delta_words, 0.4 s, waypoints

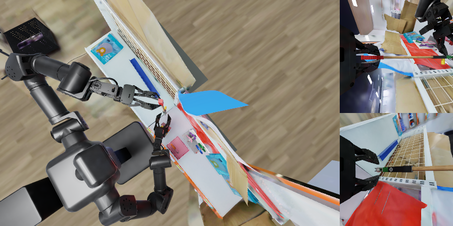R -36 1029 110, 18 42 89, 98 0 -20, 44. L -43 631 118, 94 27 -19, 20 -1 98, 16. Camera 1194, 0 99 12, 100 0 0

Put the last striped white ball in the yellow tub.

R right 1 down 3 away 6 tipaway 0 open 1 L right 0 close 16
